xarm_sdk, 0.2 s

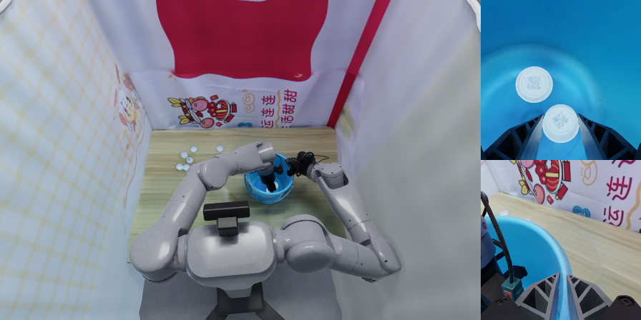R 429 -257 175, 67 51 -54, 53 -84 -12, 4. L 355 -181 31, -20 -17 -96, -95 -22 24, 31. Camera -157 -27 1248, 49 -2 -87, -8 -100 -2
right.set_servo_cartesian([429.4, -256.9, 175.1, -167.2, -56.5, 21.8])
right.set_gripper_position(42)
left.set_servo_cartesian([355.4, -180.9, 31.0, 166.0, -6.8, -75.4])
left.set_gripper_position(336)

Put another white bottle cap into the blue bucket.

right.set_servo_cartesian([429.3, -256.8, 174.8, -167.3, -56.6, 21.8])
right.set_gripper_position(0)
left.set_servo_cartesian([354.5, -182.5, 24.8, 165.9, -6.9, -75.3])
left.set_gripper_position(478)
